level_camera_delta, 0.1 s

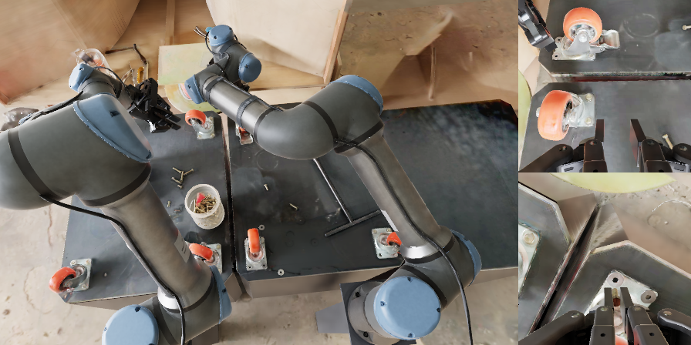R -106 1022 751, 6 99 -13, 82 3 57, 9. L -286 910 611, 61 79 6, 10 0 -100, 25. Camera 1074, -2 90 43, 100 2 0

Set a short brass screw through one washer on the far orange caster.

R501504500500499498491 L500500500500500500501
